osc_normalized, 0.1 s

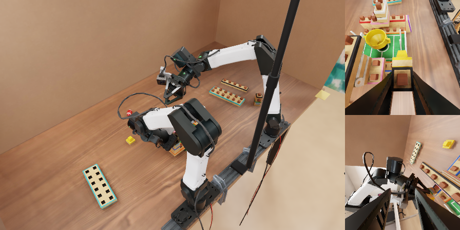R 326 97 246, -16 94 -31, 19 -28 -94, 49. L 233 139 112, -1 -71 -71, -100 2 0, 31. Camera -251 601 912, 52 -48 -70, -68 -73 0

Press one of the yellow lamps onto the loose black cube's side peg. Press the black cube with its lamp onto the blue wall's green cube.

[0.038, -0.038, -0.031, -0.035, 0.012, -0.042, -0.03, 0.000, -0.006, 0.001, -0.006, 0.011, 0.000, -0.08]
